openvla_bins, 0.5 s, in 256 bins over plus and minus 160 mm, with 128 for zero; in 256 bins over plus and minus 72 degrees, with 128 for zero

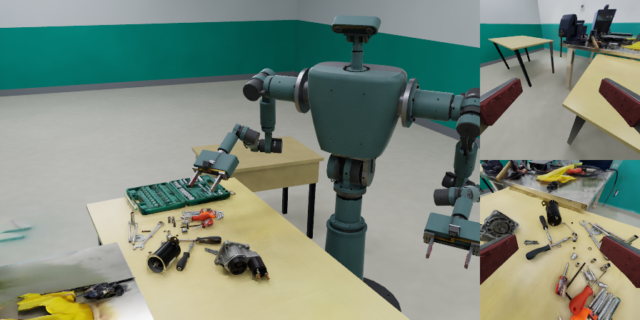R -135 92 1746, -44 75 -50, -84 -15 51, 86. L 546 258 1283, -50 53 -69, -86 -18 48, 86. Base. Camera 862, 0 -94 -34

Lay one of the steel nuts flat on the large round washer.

128 128 128 128 128 128 255 128 128 128 128 128 128 255 138 129 130
